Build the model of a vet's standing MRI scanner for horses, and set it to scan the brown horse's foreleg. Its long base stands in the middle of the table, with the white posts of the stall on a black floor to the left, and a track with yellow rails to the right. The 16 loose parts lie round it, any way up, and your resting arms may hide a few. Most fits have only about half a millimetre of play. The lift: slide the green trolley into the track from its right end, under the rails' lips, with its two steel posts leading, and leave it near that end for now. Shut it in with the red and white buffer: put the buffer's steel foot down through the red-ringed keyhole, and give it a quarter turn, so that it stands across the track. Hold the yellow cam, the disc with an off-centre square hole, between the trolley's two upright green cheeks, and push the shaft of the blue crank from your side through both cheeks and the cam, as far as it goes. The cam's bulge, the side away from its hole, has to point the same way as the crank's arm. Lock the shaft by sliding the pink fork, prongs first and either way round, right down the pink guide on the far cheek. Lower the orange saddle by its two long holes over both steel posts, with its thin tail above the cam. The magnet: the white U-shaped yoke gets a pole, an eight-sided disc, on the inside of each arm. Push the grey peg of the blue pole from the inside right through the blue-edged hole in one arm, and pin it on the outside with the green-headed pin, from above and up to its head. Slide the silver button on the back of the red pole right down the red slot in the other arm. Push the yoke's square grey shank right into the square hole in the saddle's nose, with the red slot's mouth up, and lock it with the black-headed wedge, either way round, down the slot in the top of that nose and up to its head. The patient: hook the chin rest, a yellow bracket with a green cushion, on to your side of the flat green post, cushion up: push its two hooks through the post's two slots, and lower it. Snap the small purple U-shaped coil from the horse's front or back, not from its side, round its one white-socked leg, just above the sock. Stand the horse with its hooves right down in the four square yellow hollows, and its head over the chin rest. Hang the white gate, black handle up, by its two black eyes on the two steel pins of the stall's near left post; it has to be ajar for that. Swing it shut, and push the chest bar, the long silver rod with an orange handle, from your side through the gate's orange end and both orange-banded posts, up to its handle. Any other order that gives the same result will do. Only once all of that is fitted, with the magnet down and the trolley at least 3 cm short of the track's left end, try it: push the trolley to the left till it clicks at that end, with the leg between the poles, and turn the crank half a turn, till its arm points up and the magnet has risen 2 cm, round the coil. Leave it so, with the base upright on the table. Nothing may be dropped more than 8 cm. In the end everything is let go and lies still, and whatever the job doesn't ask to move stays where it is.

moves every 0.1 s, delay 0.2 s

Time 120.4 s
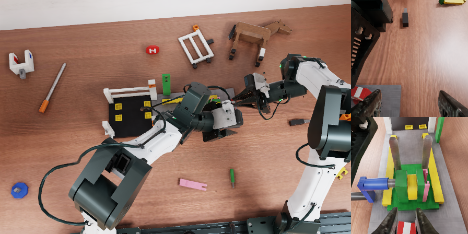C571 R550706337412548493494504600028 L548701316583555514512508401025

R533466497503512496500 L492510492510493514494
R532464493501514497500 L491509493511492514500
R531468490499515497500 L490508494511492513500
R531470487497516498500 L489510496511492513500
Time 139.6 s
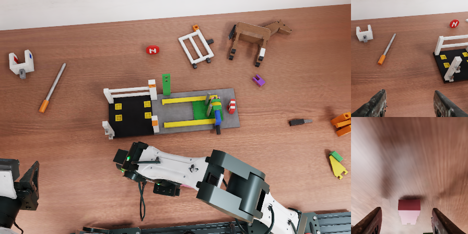C571 R508726277544589493518500598045 L420666281503545589600501495040

R508503500499500499489
R509502501499500499494
R508501501
R506500501
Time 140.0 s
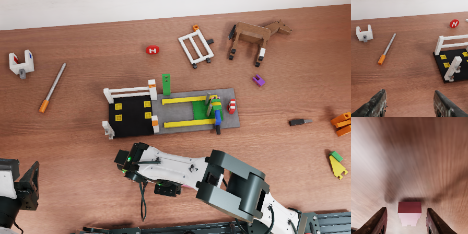C571 R509726277545589492518500598035 L420666281503545589600501495040

R503499502
R501498502500500501492
R499497501500500501492
R499497500
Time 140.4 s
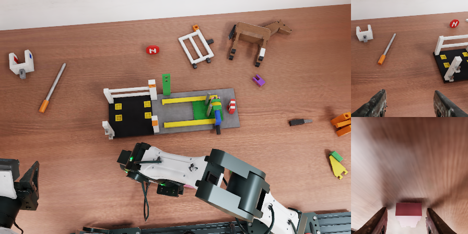C571 R511727277546588492518500598033 L420666281503545589600501495040

R498497500
R499497500
R499497500
R499497500500500501481
R499499500500500501481
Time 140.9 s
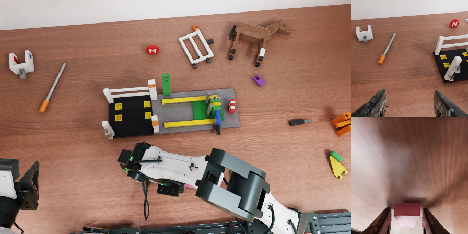C571 R511727277546589492517500598027 L420666281503545589600501495040

R500500500500500500490
R500500499500501500490
R500500500500501500490
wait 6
R500487499
R501475499
R504463507503503505490
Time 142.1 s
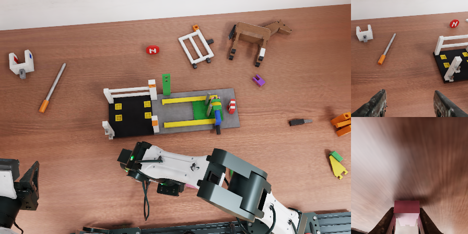C571 R511726277545589492517500598019 L420666281503545589600501495040

R502459516508506513490
R510458520510509516490
R517462520511510516490
R523467518512510515490
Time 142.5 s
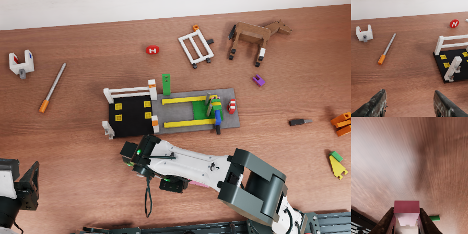C571 R513715280538592493522498598019 L420666281503545589600501495040

R525469517513510514490
R528471515513511513490
R528474515514511513490
R529478514514511513490
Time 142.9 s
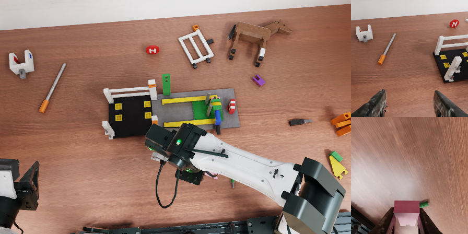C571 R520702286517599502534492594019 L420666281503545589600501495040

R529480512514512512490
R528483511514512512490
R527485511514512511490
R525489513514513510490
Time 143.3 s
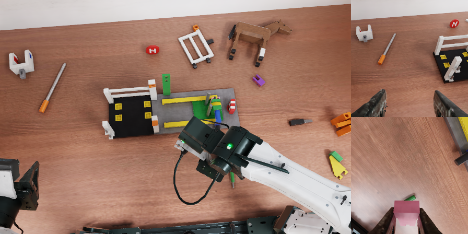C571 R529693290499599516548486587019 L420666281503545589600501495040

R523491514515513510490
R520493517514514510490
R518494518514515509490
R514495522514516509490
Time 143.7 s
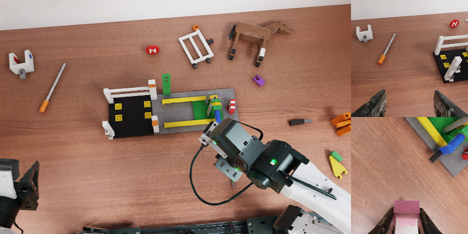C571 R537687294485593534562482576019 L420666281503545589600501495040

R513496523513516508490
R511495527512517508490
R509495530512517509490
R504495535512518509490
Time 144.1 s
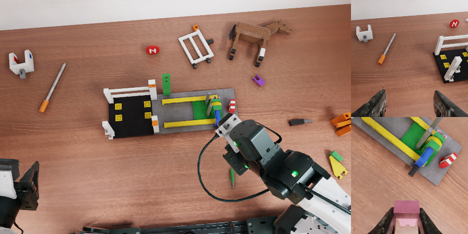C571 R540684301479583552575480563019 L420666281503545589600501495040

R502496538511518509490
R499499541509519508490
R499504542507519508490
R500508531504515505490
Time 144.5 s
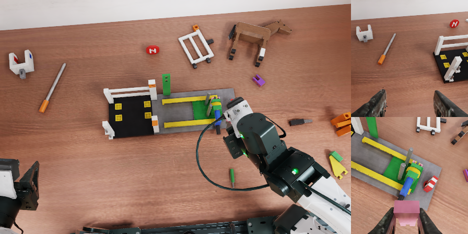C571 R539679313477569568587484546019 L420666281503545589600501495040

R500507532504515506490
R498506537506515507490
R499508532504513506490
R500508533504514507490
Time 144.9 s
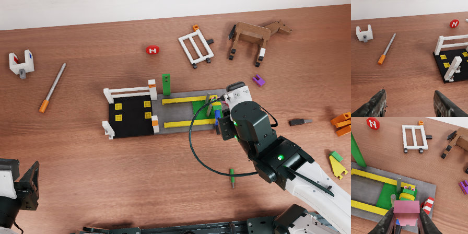C571 R537678325481560577594490532019 L420666281503545589600501495040

R499504536507515509490
R500504530505513507490
R501511520502510504490
R501513515502508503490
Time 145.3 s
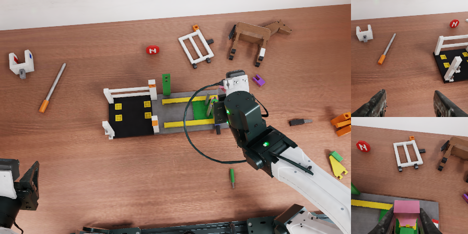C571 R536679335485553583598497520019 L420666281503545589600501495040

R500518511501506502490
R502525506499504500490
R503527502498503498490
R503522501497503497490
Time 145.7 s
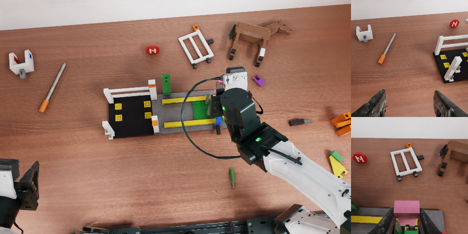C571 R535681339487549586599502514019 L420666281503545589600501495040

R502519501498503497490
R502518502498502498490
R502521501498502498490
R501522501498502498490
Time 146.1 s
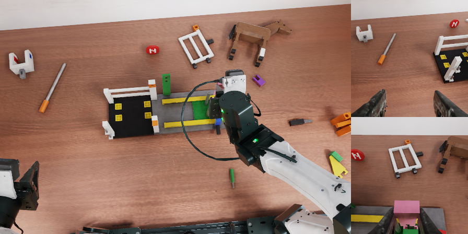C571 R535685339487549586599502513019 L420666281503545589600501495040

R501521501497502498490
R501519501497502498490
R501515501498502498490
R501513501498501498490
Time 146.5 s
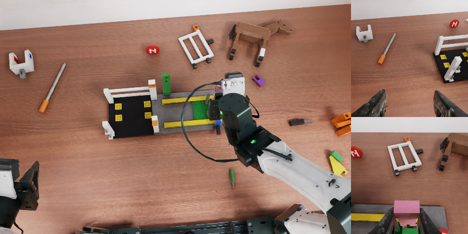C571 R535688339488549586599502513019 L420666281503545589600501495040

R501512500498501498490
R501512501498501498490
R500511501498501498490
R501509500
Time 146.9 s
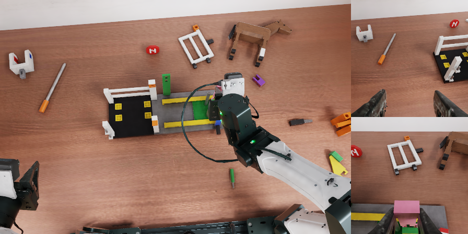C571 R535689340488549586599502513019 L420666281503545589600501495040

R501505500
R501502500
hold
hold
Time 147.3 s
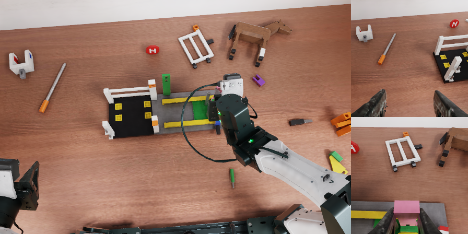C571 R536691340489551585599501512019 L420666281503545589600501495040

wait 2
R501499501500501500490
R502497502500502500490
R501497502
R500498502
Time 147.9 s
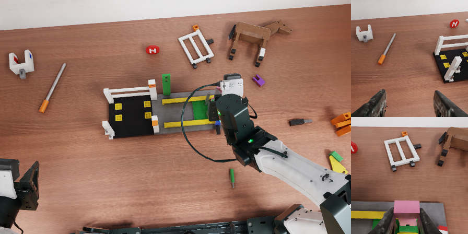C571 R536691340490551586599500512019 L420666281503545589600501495040

R500500502
R499502502
R499504501
R499505501
